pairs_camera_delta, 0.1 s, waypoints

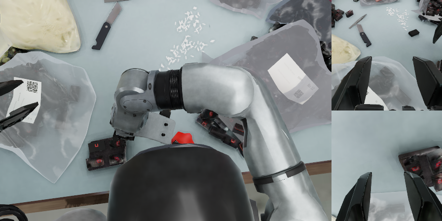R -82 32 638, -12 16 98, -29 94 -19, 36. L -266 -29 550, 74 -47 48, 60 79 -16, 48. Camera 698, 0 -16 -99

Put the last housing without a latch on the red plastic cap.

R: position x=+9 y=-17 z=+2 rotation rx=-1.6 ry=+3.7 rz=+16.1 grip=+1 | L: position x=+0 y=+0 z=+0 rotation rx=+0.0 ry=+0.1 rz=+0.0 grip=+2
